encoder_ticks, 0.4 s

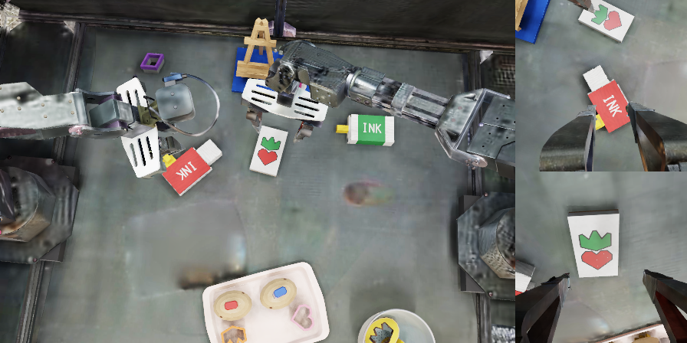R joints -27 32 -15 11 74 74, 177 -11 82, -18 5 -98, -24 -97 -1, 64. L joints 20 -24 39 2 44 -2, 114 162 192, 17 -47 -86, -94 -34 0, 26. Camera -149 16 1015, 25 1 -97, 7 -100 1
1746,2407,1879,2173,2894,2891,64,2275,1778,2490,2070,2551,2023,26

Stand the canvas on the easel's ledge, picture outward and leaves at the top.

1770,2461,1873,2166,2846,2878,65,2275,1778,2490,2070,2551,2023,26
